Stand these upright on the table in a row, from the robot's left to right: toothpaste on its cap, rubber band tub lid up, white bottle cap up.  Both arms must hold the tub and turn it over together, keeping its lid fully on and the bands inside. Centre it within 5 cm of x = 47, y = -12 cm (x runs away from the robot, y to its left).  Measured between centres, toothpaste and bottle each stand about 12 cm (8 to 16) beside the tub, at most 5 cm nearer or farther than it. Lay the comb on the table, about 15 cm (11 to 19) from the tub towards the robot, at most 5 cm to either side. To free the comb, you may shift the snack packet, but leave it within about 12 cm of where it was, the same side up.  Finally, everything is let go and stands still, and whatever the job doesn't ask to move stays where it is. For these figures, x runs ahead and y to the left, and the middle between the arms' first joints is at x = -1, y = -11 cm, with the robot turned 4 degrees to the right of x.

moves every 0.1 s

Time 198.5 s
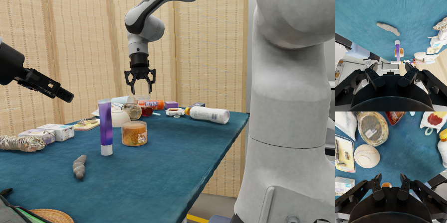C511 R475532520509594468599494508058e561419483 L440519396559556558430500571085e499414354

R563500574516511503500
R561501573515511503500
R560501573515511503500
R559502573514510502500
R558504573514510502500
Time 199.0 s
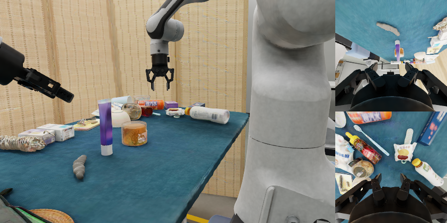C511 R494532552502599488600497494058e569415485 L440519396559556558430500571085e499414354

R557506573513509502500
R554520566510508502500
R550533559507506501500
R541544544504504500500
R532551533
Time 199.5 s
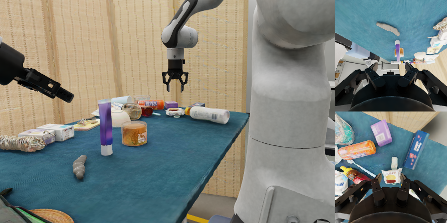C511 R512539577500600500599500486058e571417492 L440519396559556558430500571085e499414354

R521544520
R512533513
R505519507
R501509504
R500504502
